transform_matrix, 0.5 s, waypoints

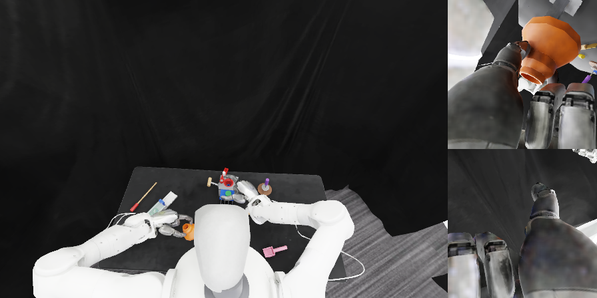R 481 -10 213, 22 90 -37, -96 13 -24, 86, tips -46 -46 203, -48 -148 202, -19 -75 100, -1 -79 94, 18 -86 82. L 294 168 167, -26 -74 -62, 93 -37 6, 41, tips -46 71 199, -47 124 199, -27 76 99, -7 78 93, 13 87 85. Camera -89 -5 1209, 64 0 -77, 1 -100 0
right matrix: 0.171 -0.960 0.219 0.481 -0.411 0.133 0.902 -0.010 -0.895 -0.245 -0.372 0.213; gripper: 0.086; thumb: -0.046 -0.046 0.203; index: -0.048 -0.148 0.202; middle: -0.019 -0.075 0.100; ring: -0.001 -0.079 0.094; little: 0.018 -0.086 0.082
left matrix: 0.276 0.926 -0.259 0.294 0.559 -0.374 -0.740 0.168 -0.782 0.060 -0.621 0.167; gripper: 0.041; thumb: -0.046 0.071 0.199; index: -0.047 0.124 0.199; middle: -0.027 0.076 0.099; ring: -0.007 0.078 0.093; little: 0.013 0.087 0.085

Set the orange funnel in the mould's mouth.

right matrix: 0.334 -0.927 0.168 0.435 -0.145 0.126 0.981 -0.005 -0.931 -0.353 -0.092 0.243; gripper: 0.092; thumb: -0.047 -0.044 0.203; index: -0.049 -0.150 0.202
left matrix: 0.121 0.972 -0.203 0.358 0.221 -0.226 -0.949 0.122 -0.968 0.070 -0.242 0.226; gripper: 0.028; index: -0.047 0.123 0.199
